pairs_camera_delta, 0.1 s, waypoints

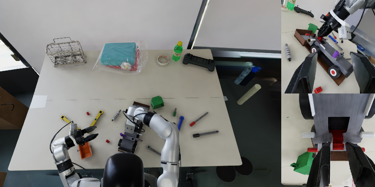R -26 129 972, 5 25 97, -95 -27 12, 23. L -222 185 874, 91 -36 19, 36 49 -80, 48. Camera 995, 1 -48 -88

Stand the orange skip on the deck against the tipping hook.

R: position x=+1 y=+1 z=+0 rotation rx=+0.0 ry=+0.0 rz=+0.1 grip=-1 | L: position x=+0 y=+0 z=+1 rotation rx=+0.1 ry=+0.4 rz=+0.1 grip=-1
